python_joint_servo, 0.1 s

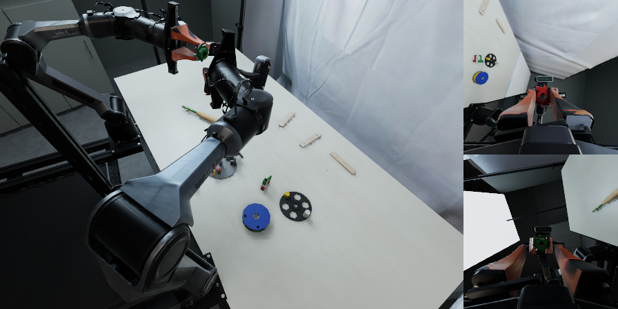R joints 25 78 -64 89 57 10, 240 17 404, 16 98 -9, -26 -5 -96, 51. L joints -4 58 -49 -88 49 -13, 236 78 401, 50 -86 -8, 23 4 97, 24. Camera 14 -423 688, 33 51 -79, 84 -54 1
right.servo_j([0.441, 1.353, -1.123, 1.561, 1.000, 0.169])
right.gripper.move(0.051)
left.servo_j([-0.063, 1.010, -0.859, -1.537, 0.853, -0.222])
left.gripper.move(0.024)

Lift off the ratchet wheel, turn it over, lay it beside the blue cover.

right.servo_j([0.453, 1.361, -1.130, 1.563, 0.996, 0.169])
left.gripper.move(0.000)
